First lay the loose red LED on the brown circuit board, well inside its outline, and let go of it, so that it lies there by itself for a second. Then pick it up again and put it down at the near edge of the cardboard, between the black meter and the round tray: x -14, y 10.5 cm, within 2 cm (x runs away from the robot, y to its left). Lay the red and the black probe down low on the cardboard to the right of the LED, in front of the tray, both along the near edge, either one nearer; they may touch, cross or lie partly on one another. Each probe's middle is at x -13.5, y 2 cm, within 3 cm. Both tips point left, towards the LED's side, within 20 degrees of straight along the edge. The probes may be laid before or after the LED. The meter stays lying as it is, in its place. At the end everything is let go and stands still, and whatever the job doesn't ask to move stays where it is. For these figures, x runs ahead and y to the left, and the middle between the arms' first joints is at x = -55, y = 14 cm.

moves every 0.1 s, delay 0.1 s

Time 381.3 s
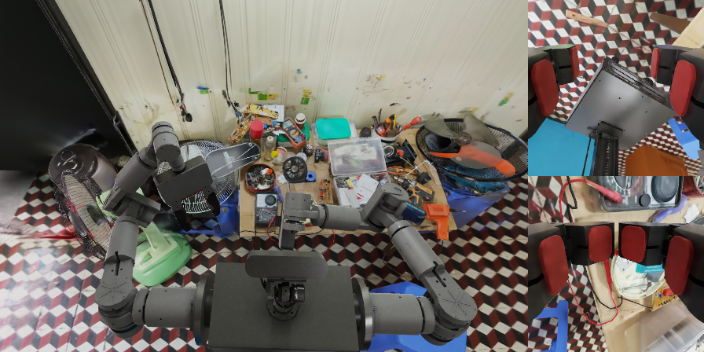C559 R519811384500590544512457589002e585725348 L437786377508598484588500547106e385717360

R498505496500497498499
R499506496500497498499
R498506496500498498499
R498505497500498498499
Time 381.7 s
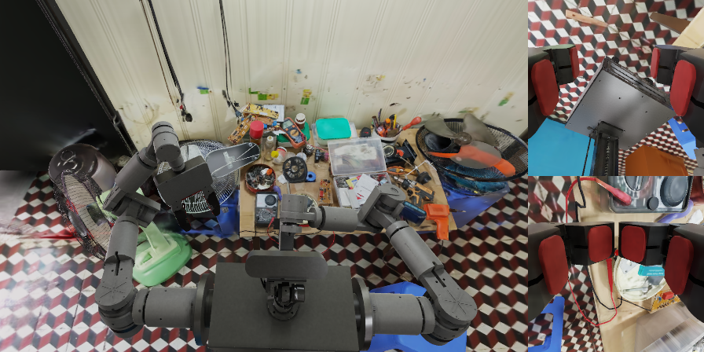C559 R519813382501590543506457590002e583725348 L437786377508598484588500547106e385717360

R499503498
R500503499
R500504500
R499504501
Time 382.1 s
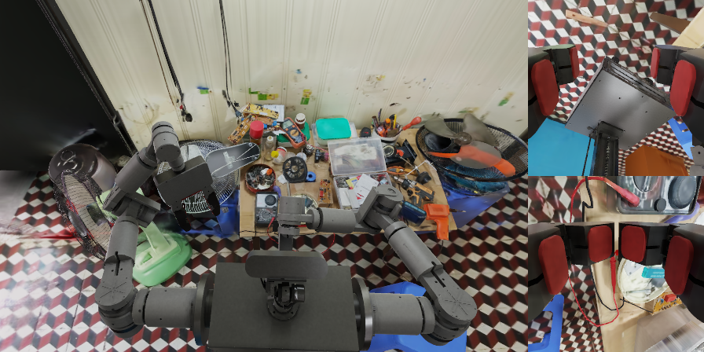C559 R518815381501590543504457590002e582726347 L437786377508598484588500547106e385717360

R499503501
R500503500
R500503500
R500502500
